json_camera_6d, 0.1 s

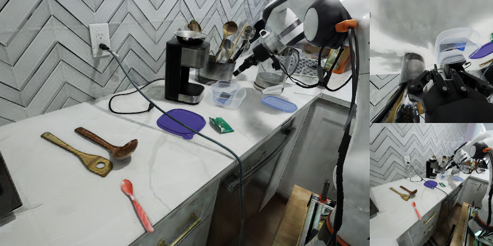R 240 -233 1082, -69 53 49, -38 31 -87, 30. Camera 471, 7 -85 -53
{"arm": {"position": [0.240, -0.233, 1.082], "rotation": [0.611, 0.792, 0.009, -0.384, 0.306, -0.871], "gripper": 0.030}}

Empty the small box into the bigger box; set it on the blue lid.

{"arm": {"position": [0.233, -0.218, 1.090], "rotation": [0.613, 0.790, 0.011, -0.380, 0.307, -0.873], "gripper": 0.030}}
